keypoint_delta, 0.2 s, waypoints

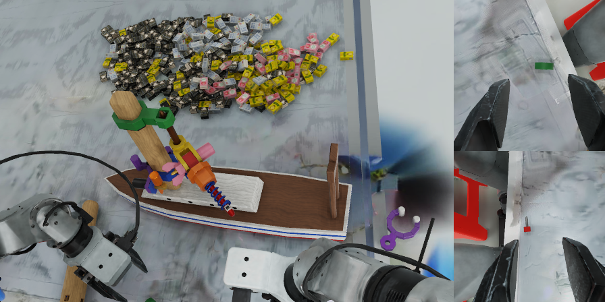R -89 639 190, -58 81 7, 17 3 98, 34. L -294 661 237, 40 87 -28, -58 1 -81, 45. Camera 717, -17 81 56, 98 21 0

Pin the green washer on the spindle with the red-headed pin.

R498517494509506495507504504 L494508498493499494501501499
